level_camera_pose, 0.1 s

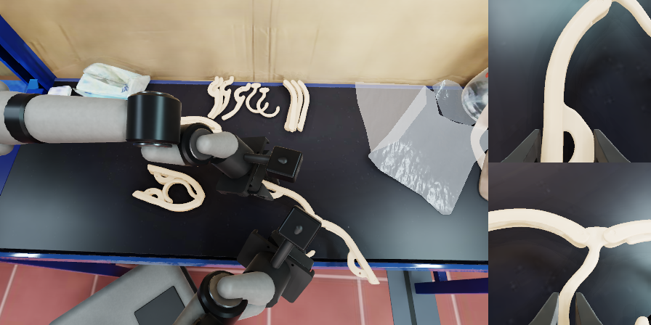R 68 505 91, 46 63 62, 80 0 -60, 9. L 32 507 175, 57 80 -22, -37 1 -93, 29. Camera 550, -3 91 41, 100 3 0
R517626273546563562580500440009 L508627294557580478463501407029

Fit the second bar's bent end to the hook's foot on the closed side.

R516626274544563564581502442000 L507627295558578477462501408000
